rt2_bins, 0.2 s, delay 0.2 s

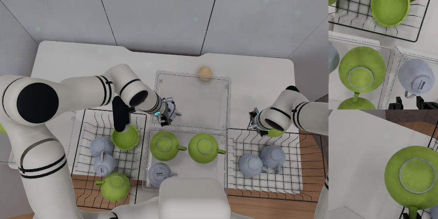R 335 -245 176, 14 -14 -98, -88 -47 -5, 12. L 327 66 233, 9 -27 -96, 97 23 3, 31. Camera 104 59 1032, 29 3 -96, 9 -100 0

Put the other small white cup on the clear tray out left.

0 135 133 130 130 127 156 255 120 144 129 116 130 145 122
